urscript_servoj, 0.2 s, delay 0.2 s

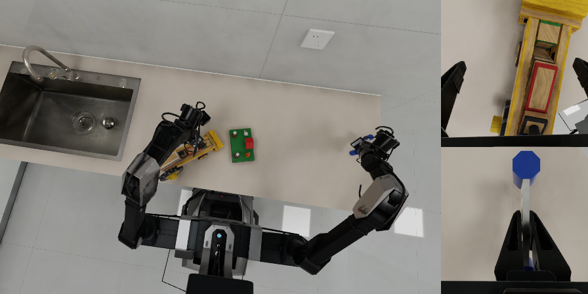R joints -24 140 -95 6 -10 11, 492 -593 72, 48 -41 -78, -64 -77 1, 6. L joints -23 132 -118 58 -1 15, 423 156 157, 24 -14 -96, -61 -79 -4, 104. Camera 239 20 950, 18 3 -98, 13 -99 -1
servoj([-0.4275, 2.4486, -1.6520, 0.1115, -0.1777, 0.1846]) # right
rq_move(241) # right
servoj([-0.4053, 2.3057, -2.0588, 1.0116, -0.0164, 0.2661]) # left
rq_move(1) # left

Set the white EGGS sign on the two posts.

servoj([-0.2245, 2.1908, -1.2992, 0.0064, -0.1712, 0.1874]) # right
rq_move(255) # right
servoj([-0.1697, 2.1005, -1.7524, 0.9217, 0.0369, 0.2604]) # left
rq_move(0) # left
